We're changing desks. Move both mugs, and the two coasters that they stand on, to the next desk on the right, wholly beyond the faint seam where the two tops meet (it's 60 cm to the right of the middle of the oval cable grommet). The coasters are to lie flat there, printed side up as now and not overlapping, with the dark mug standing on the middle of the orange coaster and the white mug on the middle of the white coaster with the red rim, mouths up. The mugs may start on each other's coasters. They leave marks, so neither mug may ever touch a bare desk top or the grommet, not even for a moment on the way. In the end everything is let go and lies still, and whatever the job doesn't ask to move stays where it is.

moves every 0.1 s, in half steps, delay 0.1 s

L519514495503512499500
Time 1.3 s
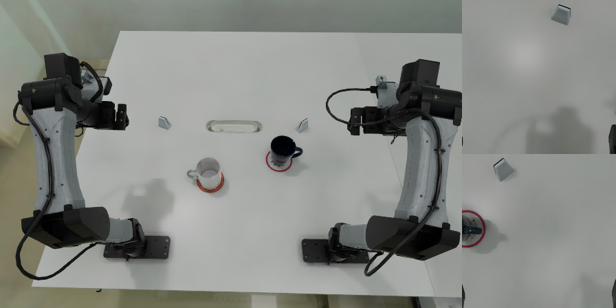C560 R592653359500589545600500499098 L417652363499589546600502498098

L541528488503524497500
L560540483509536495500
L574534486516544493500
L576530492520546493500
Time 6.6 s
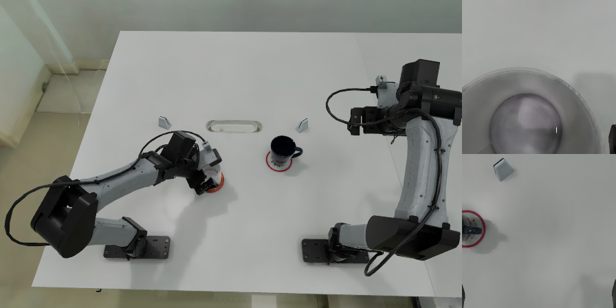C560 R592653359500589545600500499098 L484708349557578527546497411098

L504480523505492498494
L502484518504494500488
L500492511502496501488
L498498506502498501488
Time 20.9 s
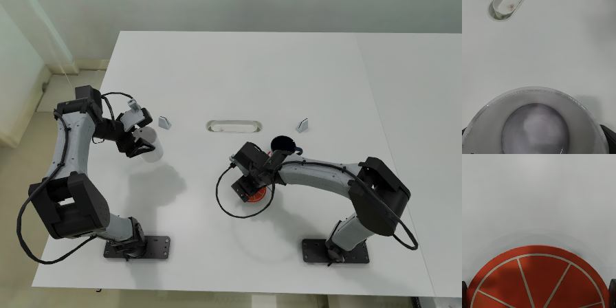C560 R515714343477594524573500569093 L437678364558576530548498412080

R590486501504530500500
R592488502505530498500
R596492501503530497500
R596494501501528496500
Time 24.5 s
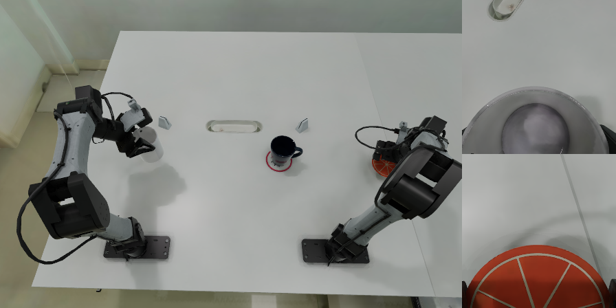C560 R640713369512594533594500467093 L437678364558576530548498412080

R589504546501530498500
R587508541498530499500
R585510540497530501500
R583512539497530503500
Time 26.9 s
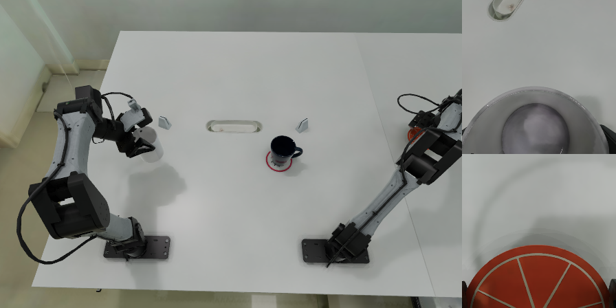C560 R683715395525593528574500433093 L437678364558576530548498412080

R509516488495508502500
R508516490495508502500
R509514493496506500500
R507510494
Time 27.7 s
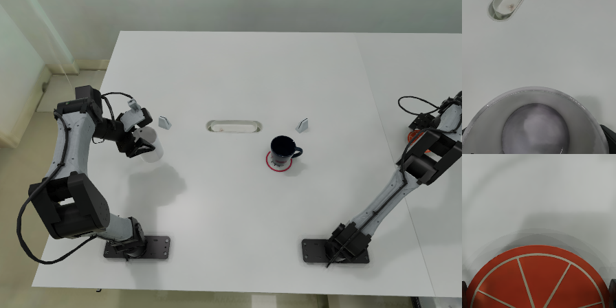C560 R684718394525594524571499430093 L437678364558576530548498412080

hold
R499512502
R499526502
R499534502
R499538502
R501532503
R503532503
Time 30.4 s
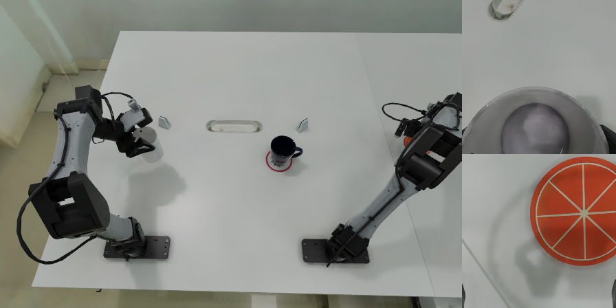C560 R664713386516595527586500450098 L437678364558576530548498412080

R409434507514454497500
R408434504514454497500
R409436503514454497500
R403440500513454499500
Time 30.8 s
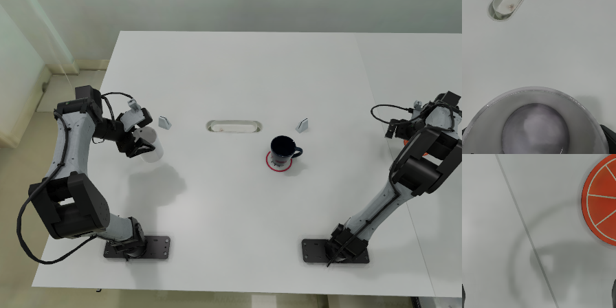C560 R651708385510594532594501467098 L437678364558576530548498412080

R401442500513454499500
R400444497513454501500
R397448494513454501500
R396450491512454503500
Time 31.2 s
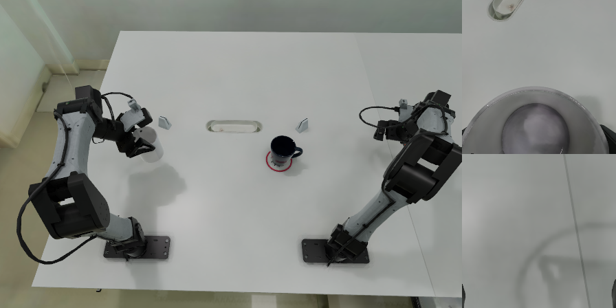C560 R639704383504593536599501485098 L437678364558576530548498412080

R393452488510454502500
R393454488509454504500
R392456485509454504500
R391460481507454505500
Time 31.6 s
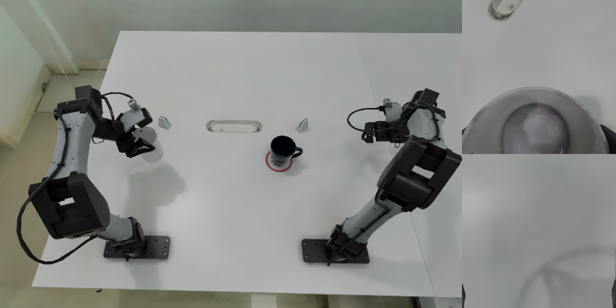C560 R625700382498592538600501504098 L437678364558576530548498412080

R390462478507454505500
R391462476507456505500
R391464476506456507500
R392466474506456507500
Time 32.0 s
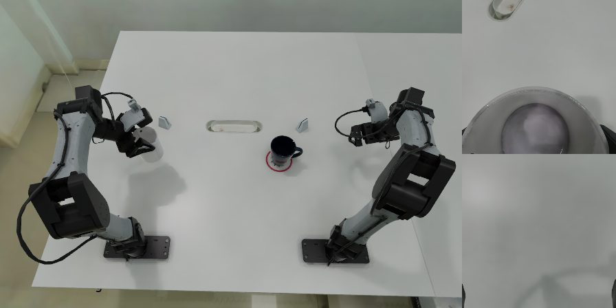C560 R611697380490592538597500523098 L437678364558576530548498412080

R392468474506456507500
R391470472506456507500
R391470470506456507500
R391470470504456506500
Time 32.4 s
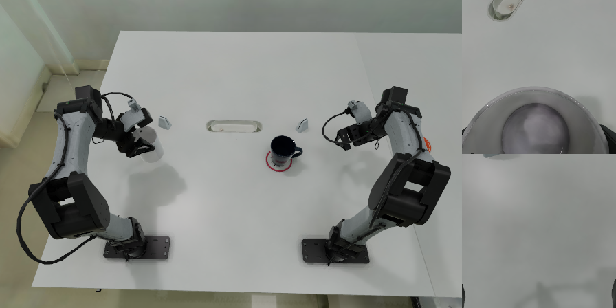C560 R597695378483591537591500542098 L437678364558576530548498412080

R392470468504456506500
R395470467503458508500
R396472465503458508500
R396472463503458508500
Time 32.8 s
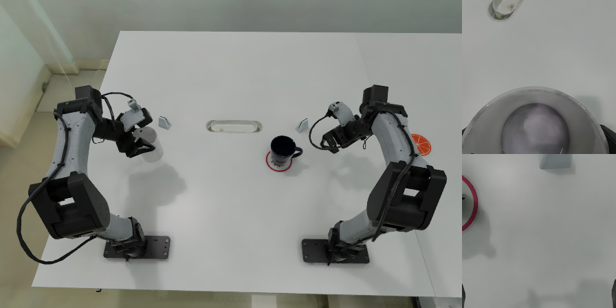C560 R583693376476591534581499558098 L437678364558576530548498412080

R396472463503458508500
R424476468502470507500
R433476469502472507500
R438476471502474507500
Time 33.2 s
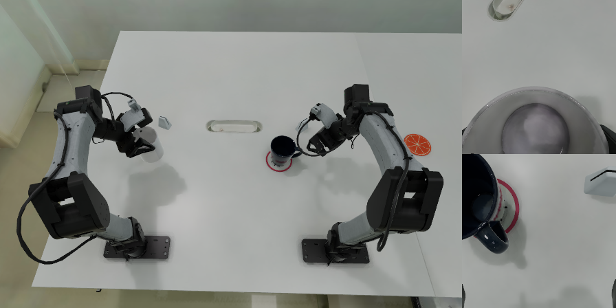C560 R571691373470590531570499571098 L437678364558576530548498412080

R435474470502472507500
R446474472503478508500
R456472476503480508500
R459472477503482508500
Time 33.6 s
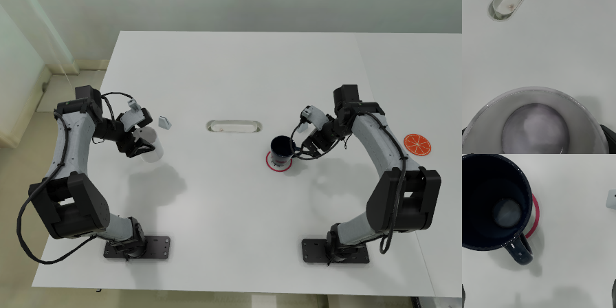C560 R564691372468591527564500577098 L437678364558576530548498412080

R457472479503482508500
R459472479503482508500
R462470481503484508500
R464470482503484508500
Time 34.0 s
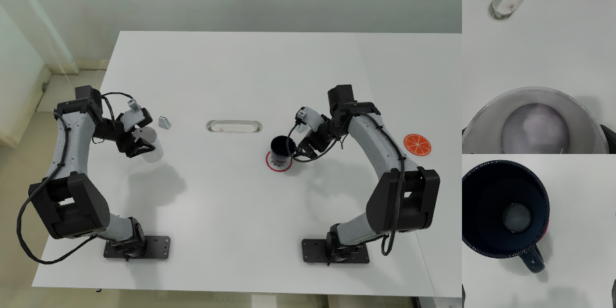C560 R560691370466591526560499580098 L437678364558576530548498412080

R464470482503484508500
R466468482503484508500
R472468485503488508500
R477468487503490508500
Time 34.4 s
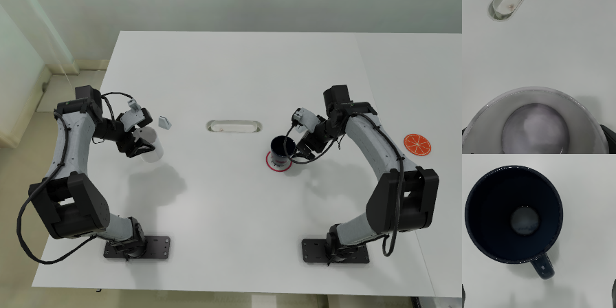C560 R558691369466591524557500582098 L437678364558576530548498412080

R479470487505490509500
R481470488505490509500
R481470488505492509500
R481470488503492508500
R483472489503492508500
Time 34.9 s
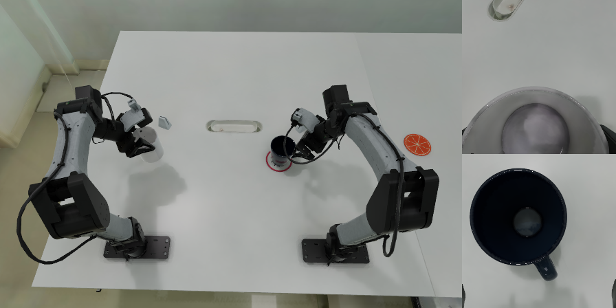C560 R557690369464590524555500583098 L437678364558576530548498412080

R488478493502494505500
R493490495
hold
hold
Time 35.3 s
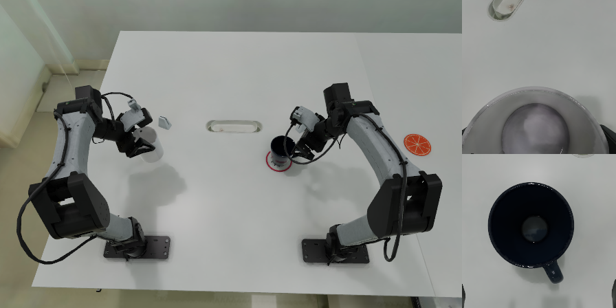C560 R555687368461589524553500585098 L437678364558576530548498412080

hold
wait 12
R497524501
R493548502
R487576501
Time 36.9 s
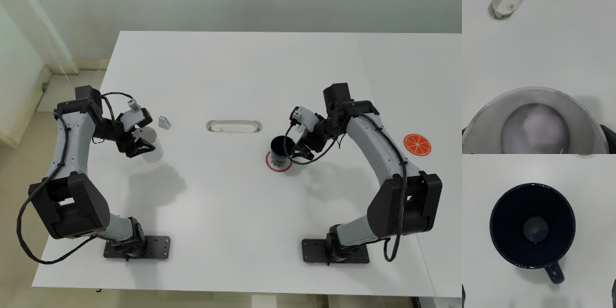C560 R554687368461589524552500585098 L437678364558576530548498412080

R483590500
R489566506
R484550519
R479540526503506499500
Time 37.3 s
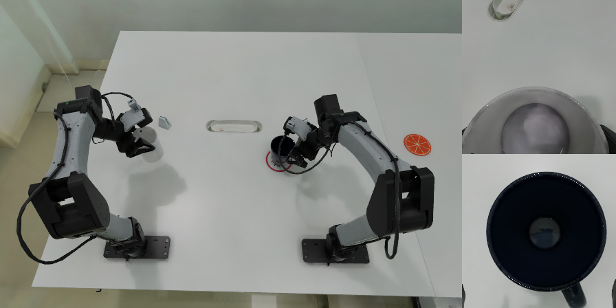C560 R551698367460589522551501586098 L437678364558576530548498412080

R482534519
R481536514
R486532514499506497500
R483532515497506497500
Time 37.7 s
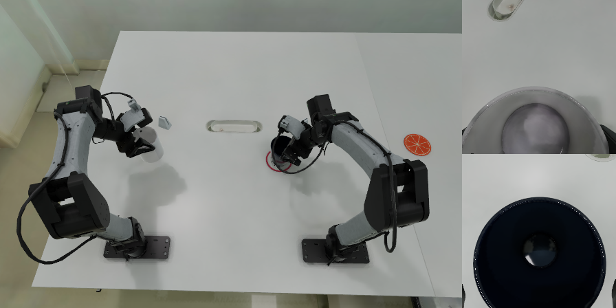C560 R547700371460588524551499586098 L437678364558576530548498412080

R489528511496506499500
R494524510496506499500
R494520510
R491518512
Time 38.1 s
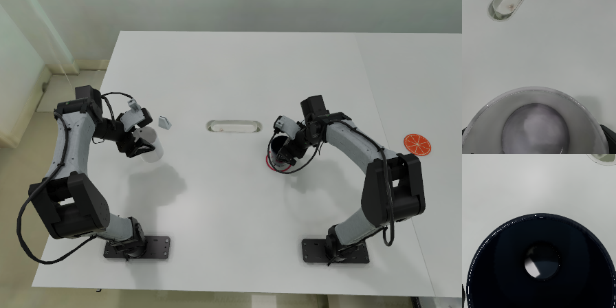C560 R544703372460589524551500586098 L437678364558576530548498412080

R489518513
R490516515
R492514516
R496510516
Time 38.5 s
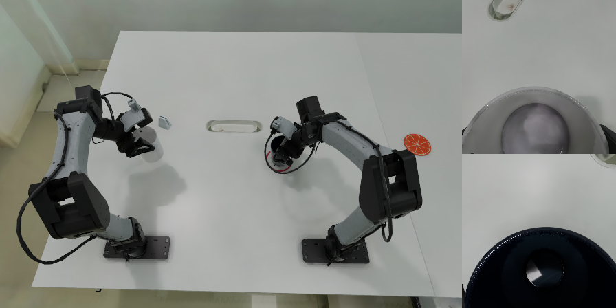C560 R542705372460589523551501586098 L437678364558576530548498412080

R500508511
R503506510
R503506508
R503506508501504498494
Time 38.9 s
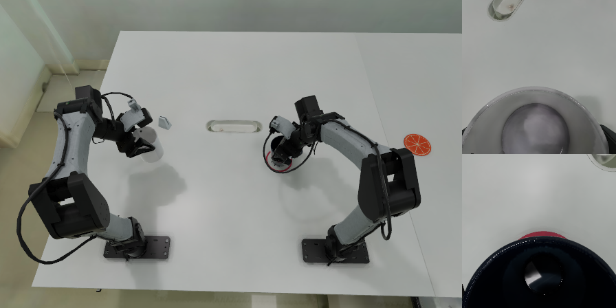C560 R542705373460589523552501586098 L437678364558576530548498412080

R503506508501502498494
R502506505501502498488
R503506503501502498488
R501502503501502498488
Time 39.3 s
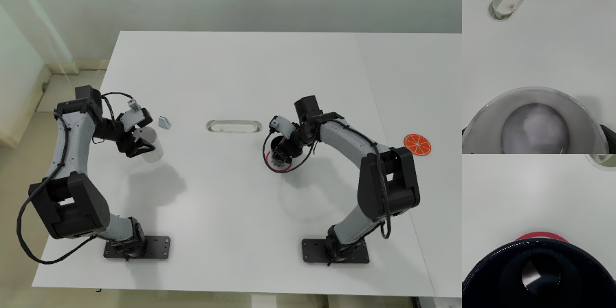C560 R542705374461589524552500585088 L437678364558576530548498412080

R500502500500500500488
R500502500500500500494
R500502500500500500494
R500502500500500500494
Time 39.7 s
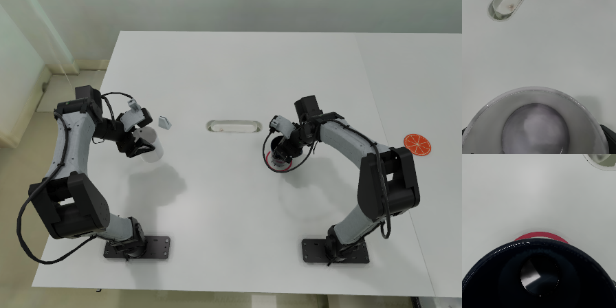C560 R542705374461589524553500585086 L437678364558576530548498412080

R500502500500500500504
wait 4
R500480500
R500458500
R504436500
R506414500
R523410501503508503500
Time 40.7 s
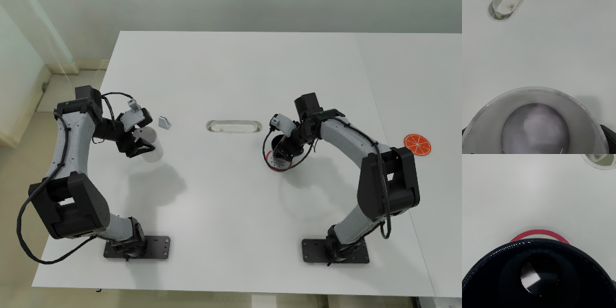C560 R542702374462590523553500585086 L437678364558576530548498412080

R544412498501516503500
R568426492501526503500
R587432493503534503500
R592438496506538502500
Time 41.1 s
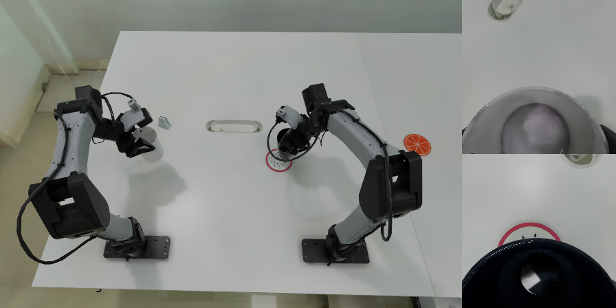C560 R548695376465590525560501580086 L437678364558576530548498412080

R592442496506538502500
R590450495506538502500
R588454494505538504500
R588454494507538503500
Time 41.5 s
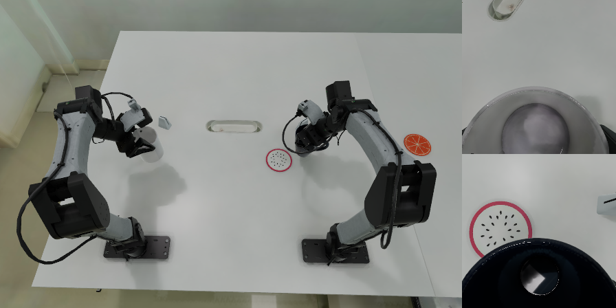C560 R563691377471590532575501566086 L437678364558576530548498412080

R588456494507536503500
R588458494507536503500
R588460494506536502500
R588460496508536501500
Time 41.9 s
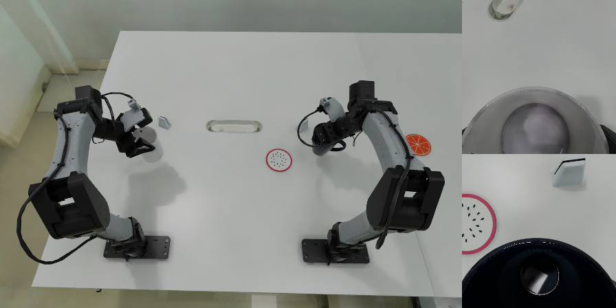C560 R578690377478591536587501550086 L437678364558576530548498412080

R589458499508536501500
R589456503511538500500
R590456506511538500500
R590462507509538499500
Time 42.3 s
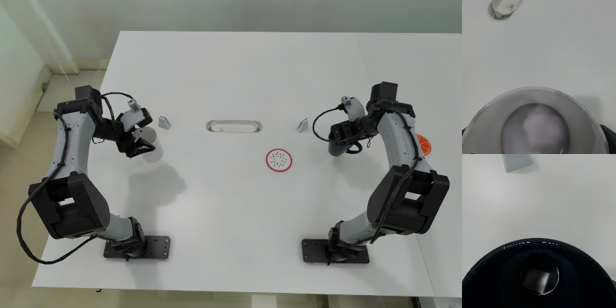C560 R593689377486591540595501531086 L437678364558576530548498412080

R591468508509538499500
R593474511507538498500
R595476510507538498500
R596474514510538497500
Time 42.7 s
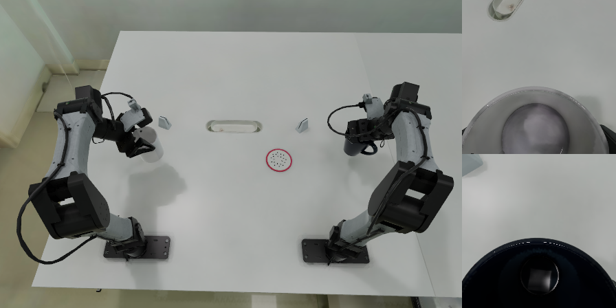C560 R607688377494591541599501512086 L437678364558576530548498412080

R597472515512538498500
R599472516512538496500
R601474516512538496500
R601474516510538496500
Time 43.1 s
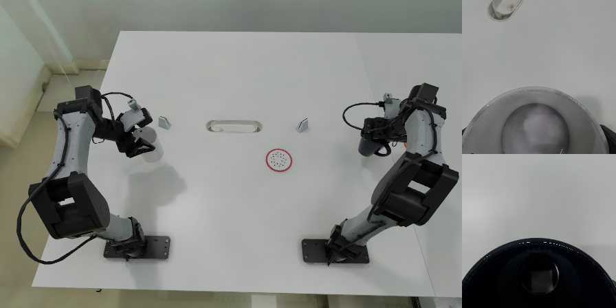C560 R621689378502591541600501492086 L437678364558576530548498412080

R601476516511540494500
R602476514511540494500
R603476513511540494500
R605478511511540494500
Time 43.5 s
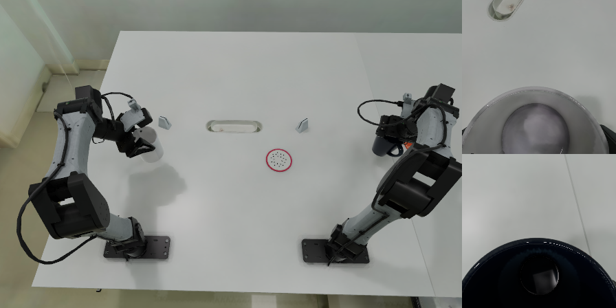C560 R635691379510592539596501473086 L437678364558576530548498412080

R607478512511540494500
R605480511510542491500
R605480511510542491500
R576474509510530491500
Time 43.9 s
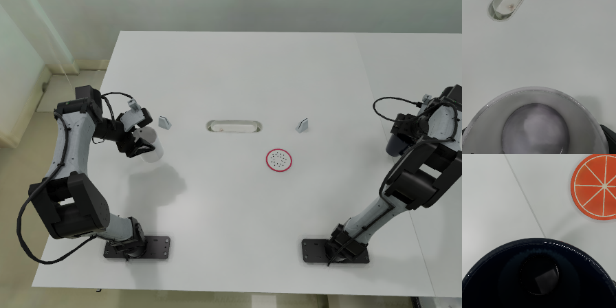C560 R650694380518592536589500455086 L437678364558576530548498412080

R572474507510528491500
R567472505509526493500
R570472508509526493500
R559474504507520492500
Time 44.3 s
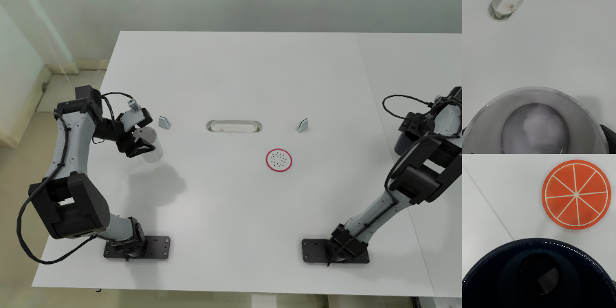C560 R659695381523591534582500443086 L437678364558576530548498412080

R549474500507518492500
R543472500507516492500
R544470502507516492500
R545468501507514492500
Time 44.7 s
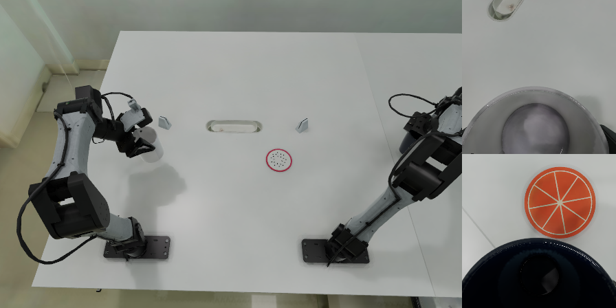C560 R664697381526591531578500437086 L437678364558576530548498412080

R543470500507514492500
R539470498507512492500
R538472498505512493500
R535470499505512493500
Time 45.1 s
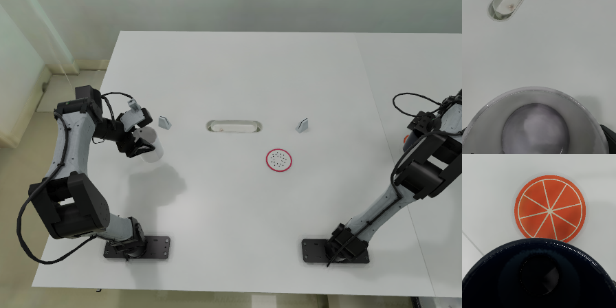C560 R668697382528591531575500433086 L437678364558576530548498412080

R531470497505510493500
R522470494505506493500
R518470492505504493500
R517470494505504493500
